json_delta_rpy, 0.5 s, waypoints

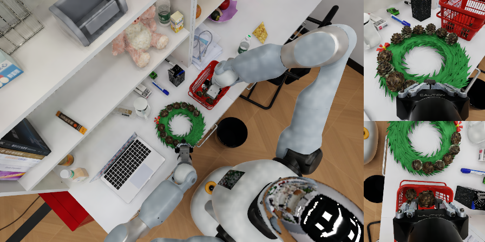R 432 -297 169, 21 0 -98, 97 16 20, 38. L 369 -53 38, 47 -47 -74, -71 -71 0, 0. Camera 223 118 1227, 18 -20 -96, -73 -68 0

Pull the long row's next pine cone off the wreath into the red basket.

{"right": {"position": {"x": 61.5, "y": -65.7, "z": 0.0}, "rotation": {"roll": 7.5, "pitch": -4.5, "yaw": -6.1}, "grip": 0.17}, "left": {"position": {"x": -0.4, "y": -0.9, "z": -0.2}, "rotation": {"roll": 0.0, "pitch": 0.1, "yaw": 0.0}}}
